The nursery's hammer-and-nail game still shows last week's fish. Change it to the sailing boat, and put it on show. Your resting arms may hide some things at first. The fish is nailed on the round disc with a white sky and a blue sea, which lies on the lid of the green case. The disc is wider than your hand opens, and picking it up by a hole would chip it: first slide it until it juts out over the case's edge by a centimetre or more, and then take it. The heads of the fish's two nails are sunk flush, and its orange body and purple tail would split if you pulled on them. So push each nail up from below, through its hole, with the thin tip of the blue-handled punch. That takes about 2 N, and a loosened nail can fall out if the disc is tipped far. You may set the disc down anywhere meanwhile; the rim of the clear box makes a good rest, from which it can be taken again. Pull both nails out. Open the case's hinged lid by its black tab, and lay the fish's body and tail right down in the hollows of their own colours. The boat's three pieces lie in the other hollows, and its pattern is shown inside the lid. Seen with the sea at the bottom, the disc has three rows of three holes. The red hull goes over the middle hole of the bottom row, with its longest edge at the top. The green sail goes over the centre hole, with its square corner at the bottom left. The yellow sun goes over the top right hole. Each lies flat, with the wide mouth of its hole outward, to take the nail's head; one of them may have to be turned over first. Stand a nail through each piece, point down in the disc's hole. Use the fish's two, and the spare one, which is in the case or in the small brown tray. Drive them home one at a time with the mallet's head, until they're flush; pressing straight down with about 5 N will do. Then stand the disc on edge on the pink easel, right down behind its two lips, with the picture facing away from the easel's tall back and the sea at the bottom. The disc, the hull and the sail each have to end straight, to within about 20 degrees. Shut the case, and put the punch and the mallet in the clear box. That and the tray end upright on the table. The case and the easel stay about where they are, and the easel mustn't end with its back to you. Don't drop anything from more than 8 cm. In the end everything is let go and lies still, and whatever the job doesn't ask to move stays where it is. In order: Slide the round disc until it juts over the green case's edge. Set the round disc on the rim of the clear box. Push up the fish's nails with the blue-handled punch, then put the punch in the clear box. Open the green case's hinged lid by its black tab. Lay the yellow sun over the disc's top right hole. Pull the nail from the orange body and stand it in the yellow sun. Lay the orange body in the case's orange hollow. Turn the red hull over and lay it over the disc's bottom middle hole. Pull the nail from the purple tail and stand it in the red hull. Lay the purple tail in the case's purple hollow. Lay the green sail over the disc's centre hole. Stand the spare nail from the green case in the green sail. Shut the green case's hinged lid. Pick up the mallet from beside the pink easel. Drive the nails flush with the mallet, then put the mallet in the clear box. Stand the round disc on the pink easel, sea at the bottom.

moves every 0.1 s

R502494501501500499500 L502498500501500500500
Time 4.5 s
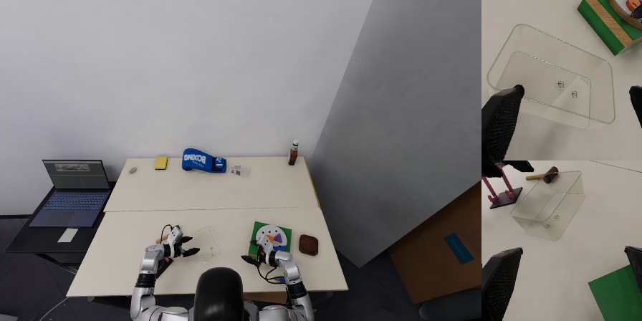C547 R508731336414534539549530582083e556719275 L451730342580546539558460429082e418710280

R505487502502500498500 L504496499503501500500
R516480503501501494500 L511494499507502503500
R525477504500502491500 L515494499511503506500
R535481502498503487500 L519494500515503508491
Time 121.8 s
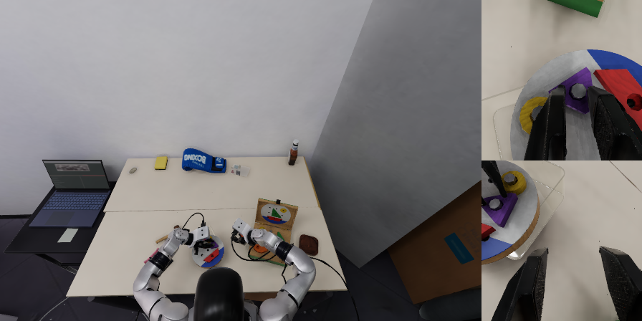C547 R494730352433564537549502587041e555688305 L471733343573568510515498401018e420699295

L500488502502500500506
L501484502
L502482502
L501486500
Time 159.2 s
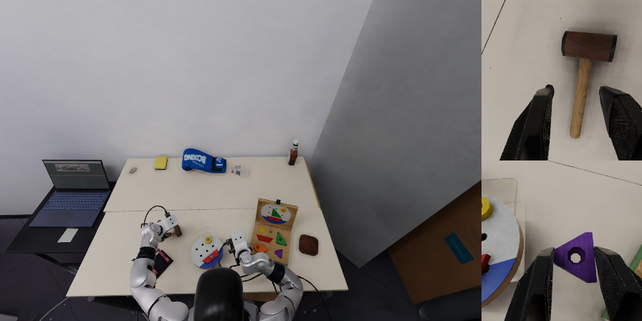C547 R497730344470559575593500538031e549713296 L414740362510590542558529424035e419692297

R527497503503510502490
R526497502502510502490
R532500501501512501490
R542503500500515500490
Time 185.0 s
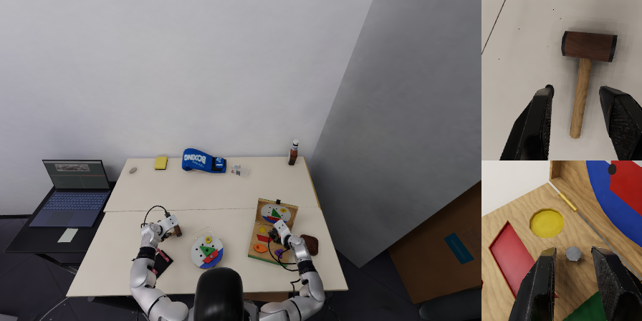C547 R539743361447558562577501564028e563704288 L414740362510590542558529424035e419692297

hold
hold
hold
R500499500500500500472
R500500500500500500472
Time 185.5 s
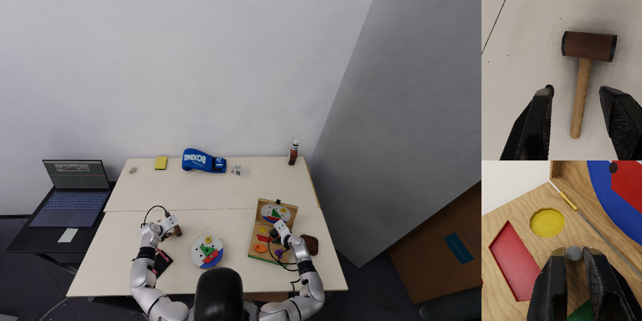C547 R539743361447558562577502564013e562704288 L414740362510590542558529424035e419692297

R500500500500500500486
R500499500500500500489
R500499500500500500489
R500500500500500500489
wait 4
R501497501
R501494501501500499490
R501491502
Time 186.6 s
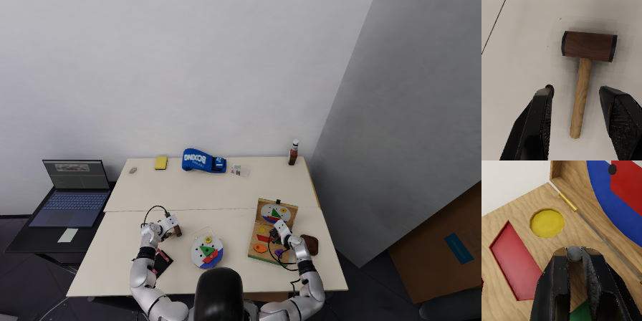C547 R539742361447559561576501565012e563704288 L414740362510590542558529424035e419692297

R500489502
R500487502
R500484502
R499479501
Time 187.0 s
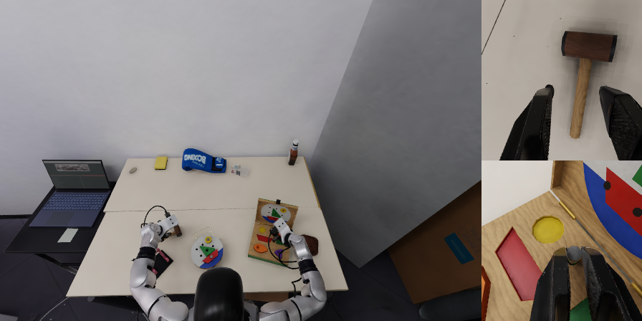C547 R539738361448559561576500565012e564702288 L414740362510590542558529424035e419692297

R499476501
R486477497501498501490
R473480493500496502490
R463484489499493502490
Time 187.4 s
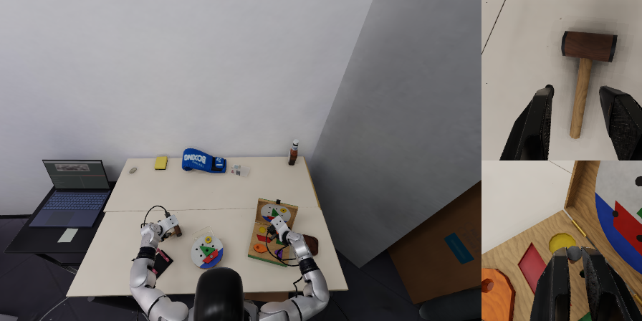C547 R534732360445559560574500567012e565699288 L414740362510590542558529424035e419692297

R461486488499493501490
R460488488500493500490
R459491487500493500490
R458492486499492501490
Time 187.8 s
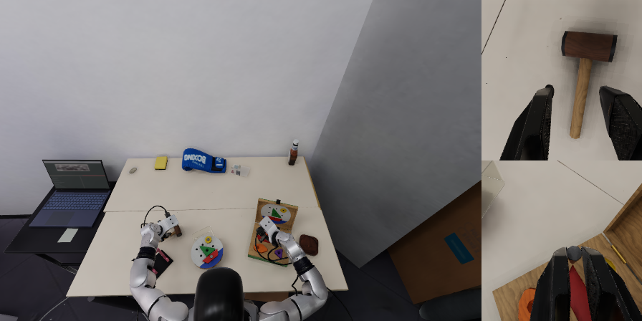C547 R520727356440559555568500574012e564699290 L414740362510590542558529424035e419692297

R458493485499492501490
R470495489499494500490
R470495489499494500490
R467495488499494500490
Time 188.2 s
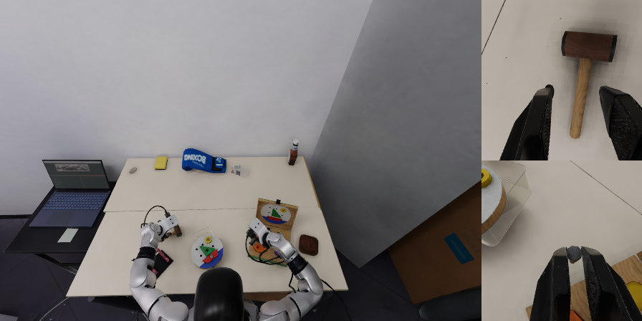C547 R508725352436559550562500579012e561700294 L414740362510590542558529424035e419692297

R460494485499493501490
R471496488499495500490
R471497489499495499490
R467497489499495499490
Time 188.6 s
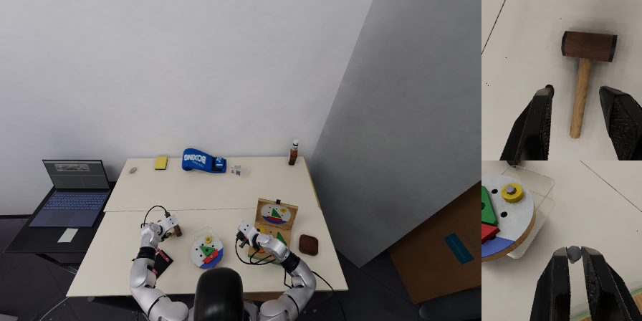C547 R497723349433559545556500583012e557702298 L414740362510590542558529424035e419692297

R459497486499493500490
R474499490498495500490
R475500489499495499490
R470499488499495499490e476508512
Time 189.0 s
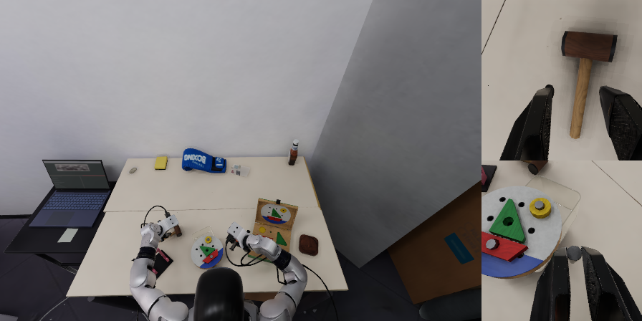C547 R486722345430559540551501586012e550703303 L414740362510590542558529424035e419692297

R461498484499493499490e469509515
R472499489500495499490
R477502491500496499490
R476505490499496499490
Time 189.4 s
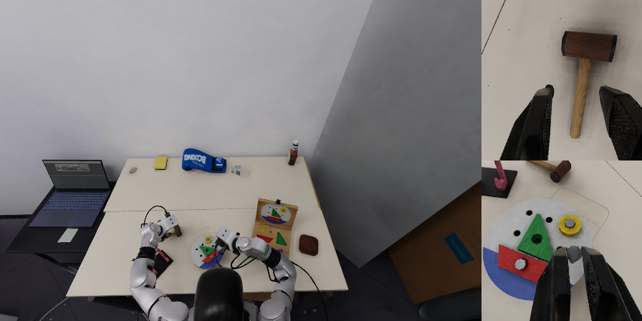C547 R475722341428559535545501589012e542706307 L414740362510590542558529424035e419692297

R473505488499495499490
R478505491499497499490
R483505492499497499490
R486506494
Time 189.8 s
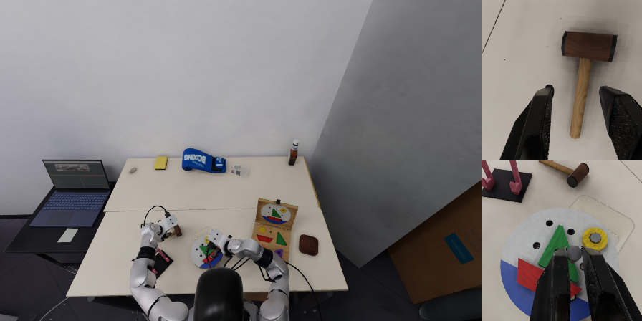C547 R468723338427560532541502591012e536707308 L414740362510590542558529424035e419692297

R489506495
R490506496500498500490
R491505497
R492506497
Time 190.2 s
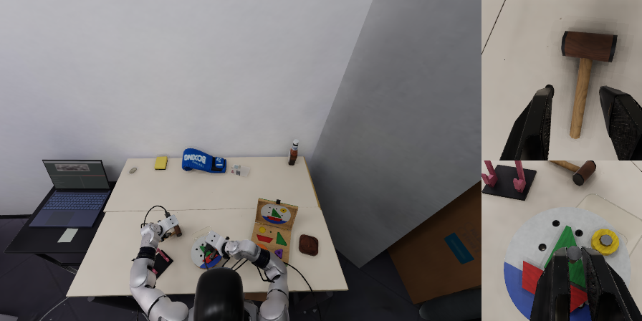C547 R466725336427561531540501592012e535707308 L414740362510590542558529424035e419692297

R492505497
R493505498501499501490
R494504499
R495503499
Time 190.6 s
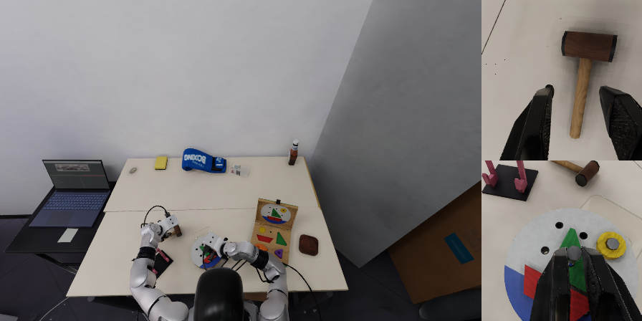C547 R464726336427560531539501592012e534708308 L414740362510590542558529424035e419692297

R497501499
R497501498
R497500498
R497500498
R498500499
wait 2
R500503499
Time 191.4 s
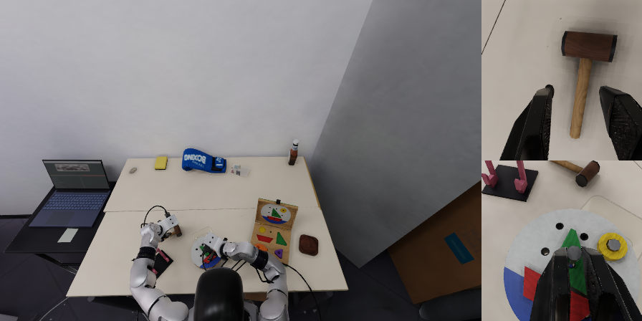C547 R464727336426560531539501592012e534708308 L414740362510590542558529424035e419692297

R501506499499500499490
R501506499
R500505500
R499505500
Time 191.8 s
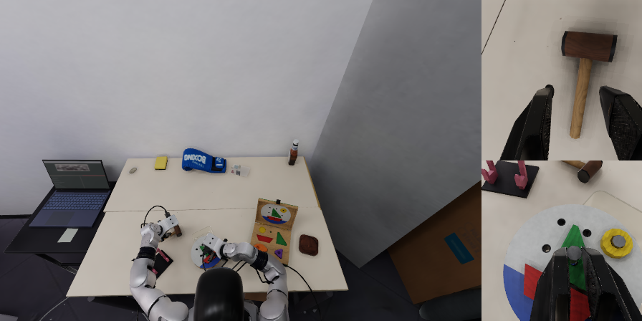C547 R464729336427561530539501592012e534709307 L414740362510590542558529424035e419692297

R499506500
R499506500
R499505500
R500505500
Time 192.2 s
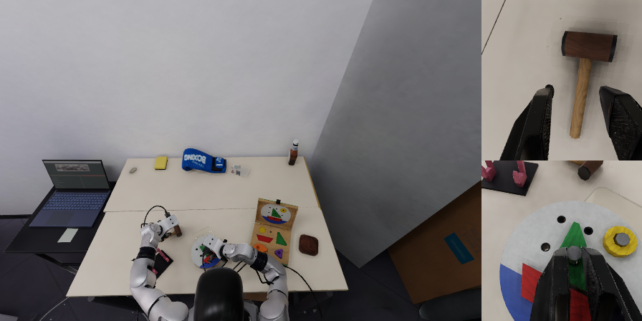C547 R464731336427561530539501592012e534710307 L414740362510590542558529424035e419692297

R500505500
R500506500
R501507500
R501508498499499500490
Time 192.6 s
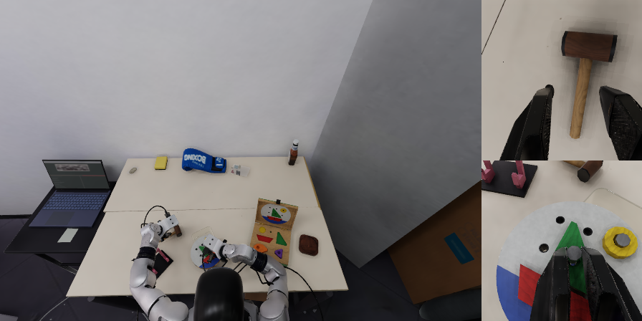C547 R463732336426560531539501592012e534710306 L414740362510590542558529424035e419692297

R500500500500500500490
R500500500
hold
hold
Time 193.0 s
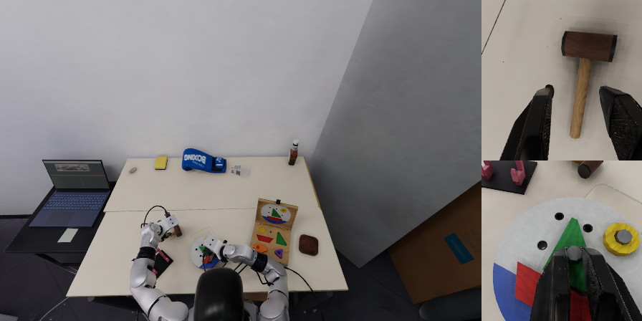C547 R463732336426560531539501592012e535711306 L414740362510590542558529424035e419692297

R500499500500500500514
R500499500500500500513
R500499500500500500510
hold
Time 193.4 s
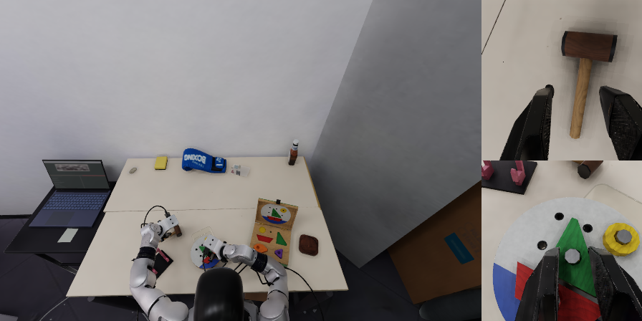C547 R463732336426560531539501592023e535711306 L414740362510590542558529424035e419692297

hold
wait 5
R498495500501500500500 L500498501499498498500
R497490500502499501500 L501496503499496497500
R501487501501500501500 L499499501497490494500
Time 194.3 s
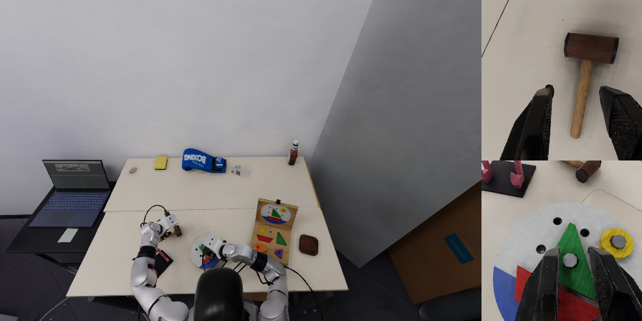C547 R463730337426559532539500592023e534710307 L414739362510590542560528425035e420692298

R505487501499501500500 L498504498495485492500
R513484505500506500500 L498510495494484491500
R518481508501509500500 L498514494495484491500
R527481513503513502500 L498511496497490494500
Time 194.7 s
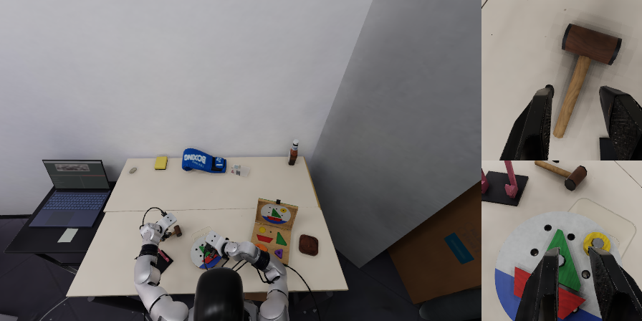C547 R467724339428558538546498589023e535709307 L413742361512591539574518435035e422693300

R534486516503516502500 L498508499499494497500
R528491512503513502500 L498505500
R526491512503513502506 L501502501
R531491514504515502506
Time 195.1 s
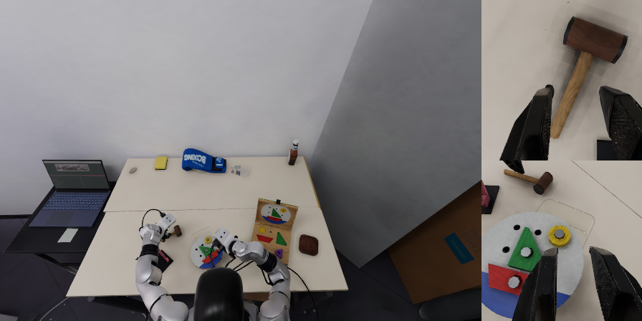C547 R477720344434554553560496580027e539711305 L412744361512592538577516438035e422693300

R528493513503513501500e517499494
R529491513503514502500e518497494
R531490514503515503500
R525491510503513503500
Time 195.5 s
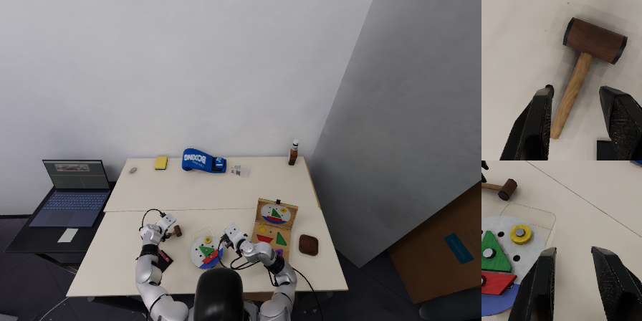C547 R488716349444550566573493568028e544710302 L413744361512592539577516438035e422693300

R528491512504514502505
R532491514504516503505
R529493513503514502500
R530492513503515502500
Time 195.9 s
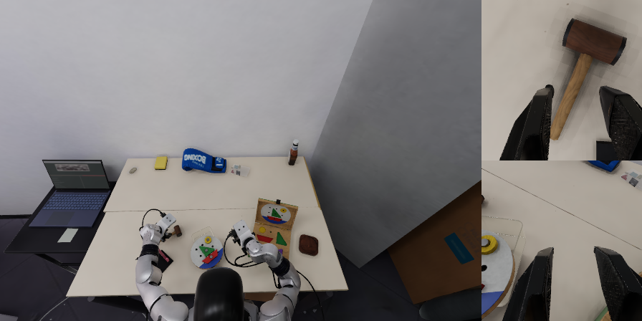C547 R497713353455545577584491554033e547711300 L413744361512591539577516438035e422694300

R533492515502516502500
R531495513502515502500
R532494514502515503505
R535492515503517503505
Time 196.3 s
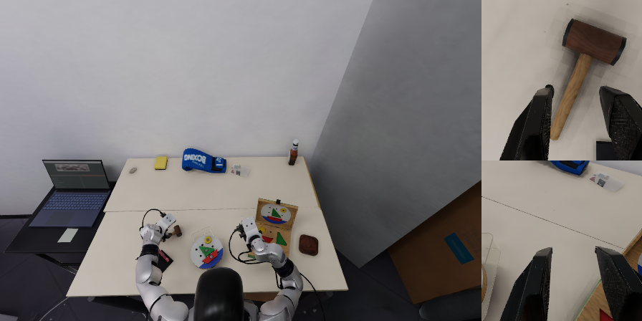C547 R507710357467541585592492539036e549711298 L413744361512591539577516438035e422694301

R531492513503515502500
R532491514504516502500
R535489515505517501500
R532491514504515501500
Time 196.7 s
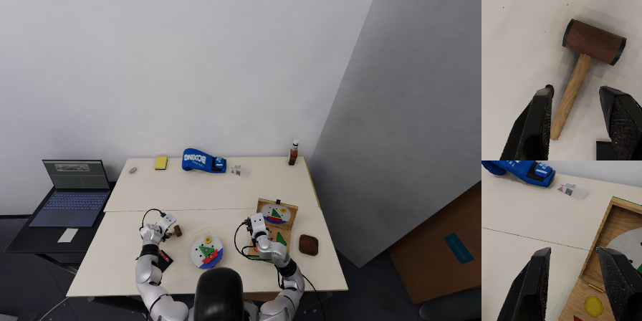C547 R517705362482535592597493522037e551710298 L413744361512591539577516438035e422694301

R534492514504516501500
R537491515504518502500
R533493513503516502500
R533494514503516502500
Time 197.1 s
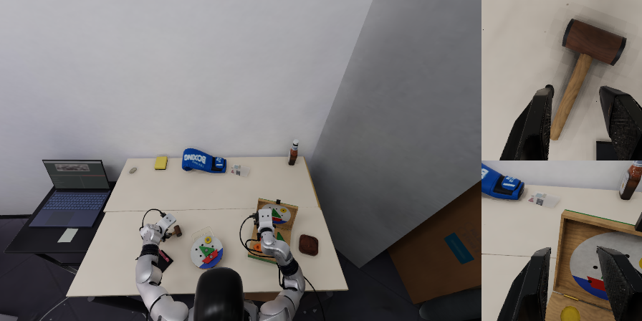C547 R527702367497531595600495505037e551710298 L413744361512591539577516438035e422694301

R533493515503515501500
R531493514503514501500
R527495512503512501500
R522496510503511501500
